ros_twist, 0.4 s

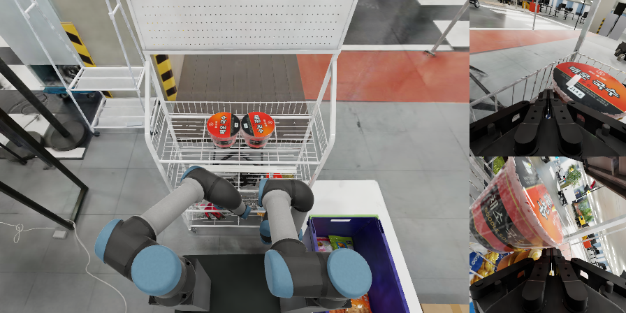R 538 -207 471, 91 -35 -23, 5 -46 88, 1. L 631 -78 465, 47 -80 -36, -79 -57 23, 1. Camera -112 37 1817, 54 2 -84, 1 -100 -1

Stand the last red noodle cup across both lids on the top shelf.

right_twist: {linear: {x: -0.007, y: 0.006, z: 0.011}, angular: {x: -0.02, y: 0.00, z: 0.12}}
right_gripper: {position: 0.000}
left_twist: {linear: {x: -0.021, y: 0.016, z: 0.011}, angular: {x: -0.03, y: -0.01, z: 0.11}}
left_gripper: {position: 0.001}
